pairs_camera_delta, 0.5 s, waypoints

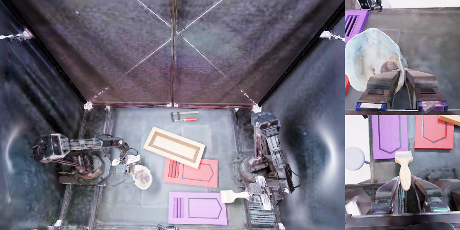R 387 411 1023, -55 40 74, 3 -87 50, 27. L -226 325 1106, 21 87 44, -98 20 7, 5. Camera 1241, 1 -43 -90

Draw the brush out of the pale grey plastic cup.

R: position x=+8 y=-2 z=+4 rotation rx=+1.3 ry=-0.2 rz=+0.3 grip=-11 | L: position x=-1 y=+1 z=+0 rotation rx=+0.1 ry=+0.1 rz=+0.1 grip=-2
